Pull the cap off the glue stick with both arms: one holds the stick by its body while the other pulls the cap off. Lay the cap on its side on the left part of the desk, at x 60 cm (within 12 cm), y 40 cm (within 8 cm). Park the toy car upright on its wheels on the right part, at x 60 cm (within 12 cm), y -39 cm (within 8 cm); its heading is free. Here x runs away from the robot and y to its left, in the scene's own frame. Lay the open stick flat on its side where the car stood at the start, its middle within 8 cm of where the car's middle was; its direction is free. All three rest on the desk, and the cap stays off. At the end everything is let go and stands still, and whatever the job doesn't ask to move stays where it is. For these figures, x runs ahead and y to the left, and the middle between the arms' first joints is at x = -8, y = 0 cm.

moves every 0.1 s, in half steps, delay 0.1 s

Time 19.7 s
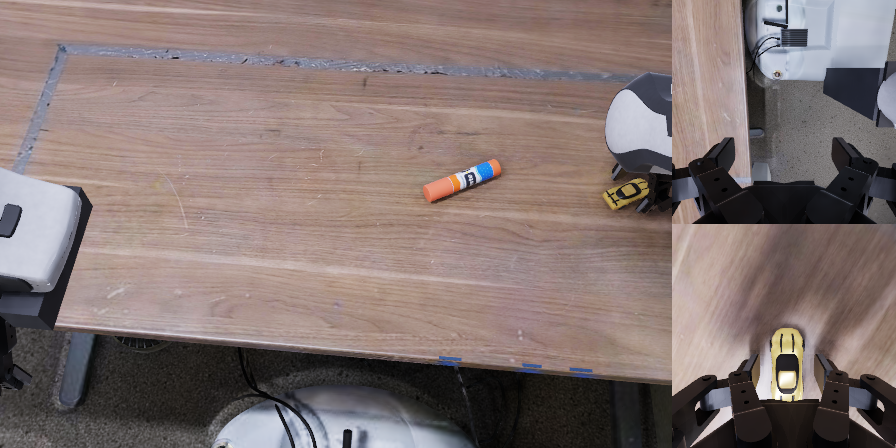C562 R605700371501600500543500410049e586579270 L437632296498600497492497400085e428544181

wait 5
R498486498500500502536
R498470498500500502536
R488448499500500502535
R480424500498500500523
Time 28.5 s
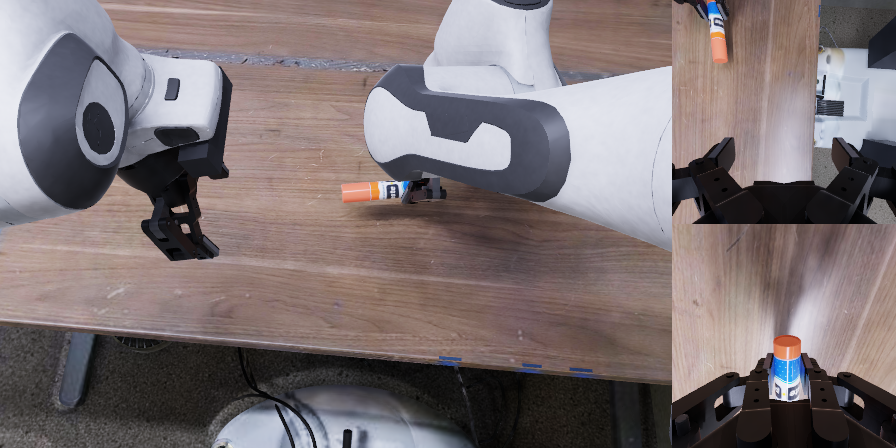C562 R522684361483599498508499400023e560562264 L471650335531595500499500400085e434538230

R454488476500516502490 L600586626500498480500
R465488487502510502490 L594592608501498486500
R478488498502508502490 L581590577501500490500
R486488503502506502490 L569586554501500494500
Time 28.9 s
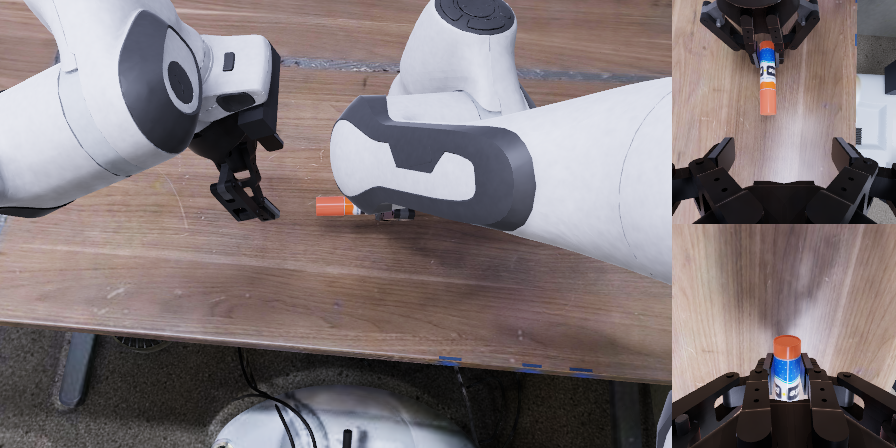C562 R515684356484599499503499400023e557559262 L484662351540592500501499400085e439544250

R493488509500506502490 L549570536
R495488510 L534554525
R495490510 L522530518
R495490510 L514514517
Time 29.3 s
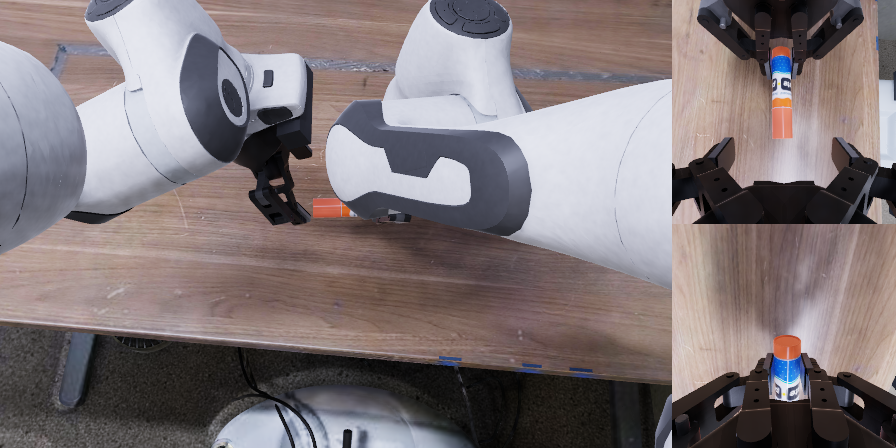C562 R514684355484599499502499400023e556559261 L491672354541591499501499400085e443550259

R495490510 L511506515
R495492510 L509502513
R495494509 L509504511
R497498506 L509506511
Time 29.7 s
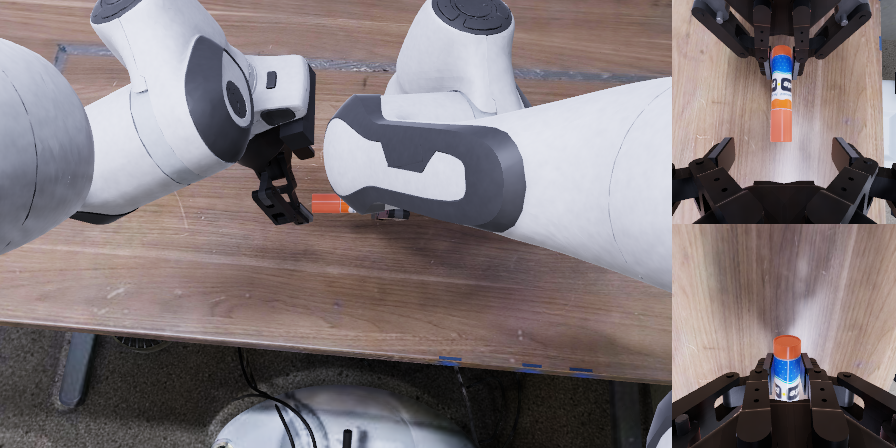C562 R514683356483599499499499400023e555558261 L491673355541591499501499400085e443551260

L509506509
R502504502 L507506507
R502504500 L505506506
R500504500 L500504504
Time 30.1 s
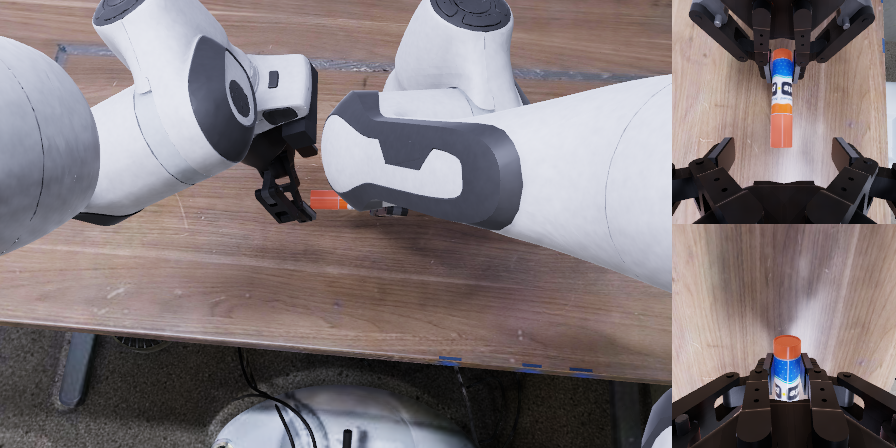C562 R514682356483599500499500400023e555558261 L492673356542591500501500400085e443551261

R500504500
R498504500
R498504500
R498504502
